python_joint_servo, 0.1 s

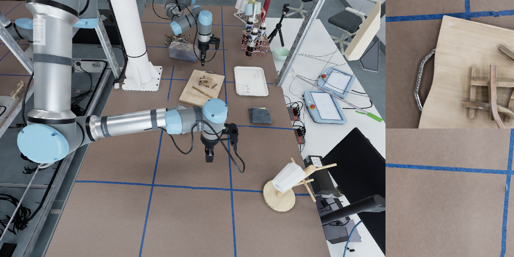R joints 83 -95 105 -91 139 8, 457 -707 224, -2 10 -100, 4 -99 -10, 88. L joints -30 -142 -90 -80 -110 -65, 427 16 140, 0 0 -100, -7 -100 0, 30. Camera 409 -1132 990, -2 57 -82, 100 5 0
right.servo_j([1.448, -1.660, 1.829, -1.584, 2.422, 0.131])
right.gripper.move(0.088)
left.servo_j([-0.523, -2.484, -1.574, -1.396, -1.918, -1.137])
left.gripper.move(0.030)

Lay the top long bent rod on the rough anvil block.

left.servo_j([-0.487, -2.596, -1.442, -1.427, -1.895, -1.169])
left.gripper.move(0.029)
